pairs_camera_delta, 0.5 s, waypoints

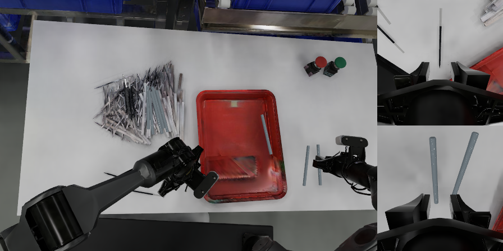R 426 107 873, -14 -12 98, -98 -10 -15, 30. L -18 145 805, 3 36 93, 65 -71 26, 39. Camera 863, 14 -22 -97

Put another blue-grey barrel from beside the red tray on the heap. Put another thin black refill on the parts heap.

R: position x=-1 y=+10 z=-5 rotation rx=+0.2 ry=-1.3 rz=+1.6 grip=+1 | L: position x=+0 y=+5 z=+6 rotation rx=-1.2 ry=-0.6 rz=+0.0 grip=+1
